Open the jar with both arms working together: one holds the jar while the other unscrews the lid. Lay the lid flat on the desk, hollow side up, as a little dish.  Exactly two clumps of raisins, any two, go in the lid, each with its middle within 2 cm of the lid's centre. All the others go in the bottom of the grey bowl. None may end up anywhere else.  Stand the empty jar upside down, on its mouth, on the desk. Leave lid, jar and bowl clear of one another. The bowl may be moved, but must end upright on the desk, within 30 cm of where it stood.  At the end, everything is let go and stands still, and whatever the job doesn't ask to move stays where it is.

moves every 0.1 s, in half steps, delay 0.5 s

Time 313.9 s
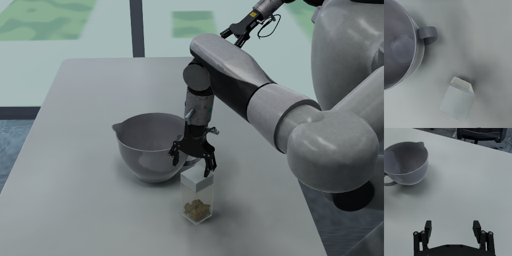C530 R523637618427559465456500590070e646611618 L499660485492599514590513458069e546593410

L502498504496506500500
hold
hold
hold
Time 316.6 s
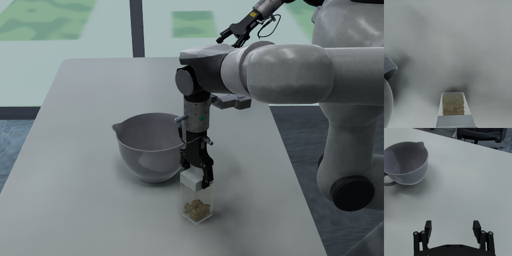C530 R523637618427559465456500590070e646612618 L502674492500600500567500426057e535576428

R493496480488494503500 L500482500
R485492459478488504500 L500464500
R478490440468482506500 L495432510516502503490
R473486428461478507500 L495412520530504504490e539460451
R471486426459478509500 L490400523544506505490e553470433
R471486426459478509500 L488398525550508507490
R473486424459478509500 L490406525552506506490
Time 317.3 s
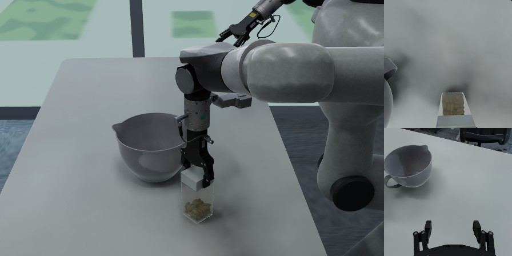C530 R522636614428554457453506588070e644613619 L502671492501600499567499426057e537574426

R473486424459476509500 L492416528552506506490
R473486424459476509500 L492430528554506506490
R471486424459478507500 L494438526554506504490
R471484424459478507500 L494448526552506502490
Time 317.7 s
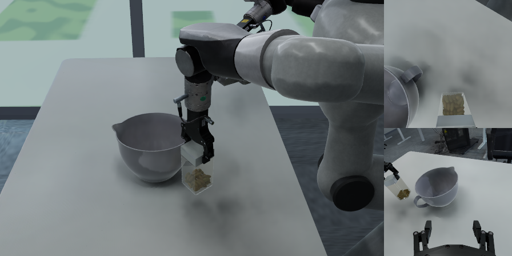C530 R517633599434534433439527574070e637618624 L502653498499596528562523425057e544571416

R473484424459476509500 L492452526552506504490
R473484424459476509500 L494456526552508504490e515554479
R471484424459476509500 L494458524552508504490e509558487
R471482426459478509500 L494460524552506502490
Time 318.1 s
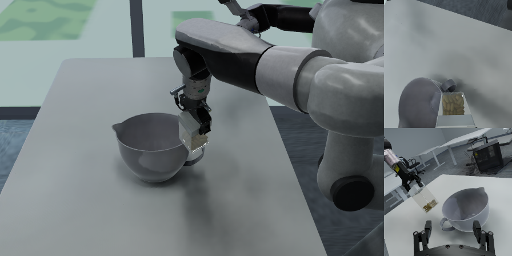C530 R511630583445506417426543552070e626624628 L501637504499578563556552436057e553576405

R471482428459478509500 L494462524552506502490
R474482438465482510500 L495468522544506503490
R476482446469484508500 L497476518534506500490
R486486471484492505500 L497488510518504499490
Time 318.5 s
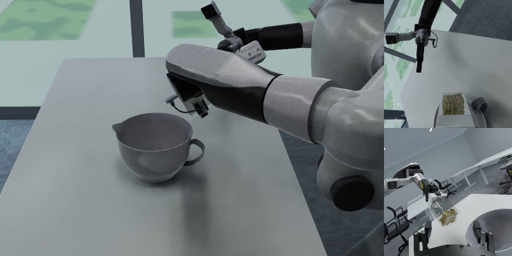C530 R507628569458481411418549528070e613630631 L500628510501553585551573454057e556584401

R493494489494498502500 L498498504
hold
Re498494506
Re497494508
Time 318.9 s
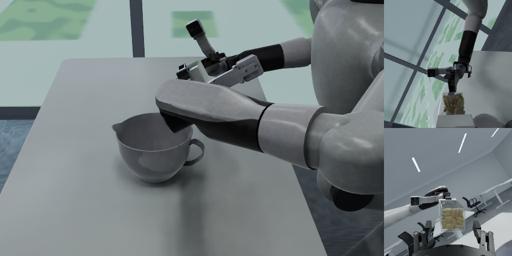C530 R502625556473455415413549502070e599642626 L499620515505521598547586479057e556592401

hold
hold
hold
hold
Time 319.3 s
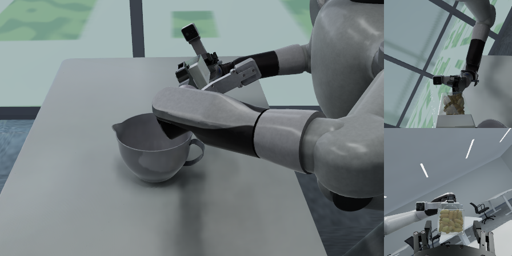C530 R501624553475450417412548498070e595645622 L499619516506516598548586483057e555594402

R501498480
R501494462
R504490448
R502490444500500502500
R501490450
R501490458
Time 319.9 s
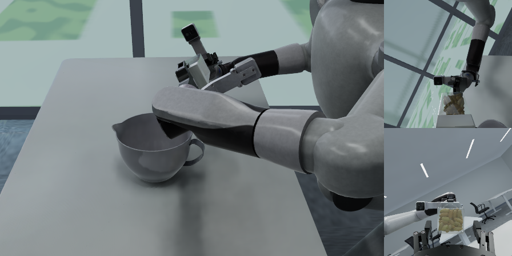C530 R501624553475451417412548498070e594645623 L499619516506516599547586483057e554594402

R500490466
R500490472
R501494484
R502496494
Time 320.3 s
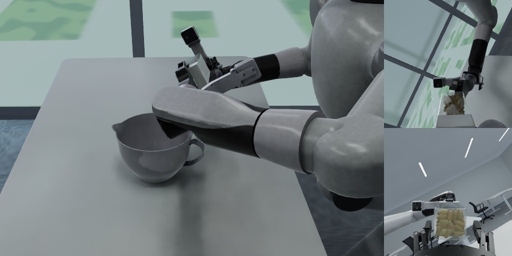C530 R500623543475451416412548499070e593647620 L499619516506516599547586483057e554594402

hold
hold
R502498500500500500460
R502500500500500500460
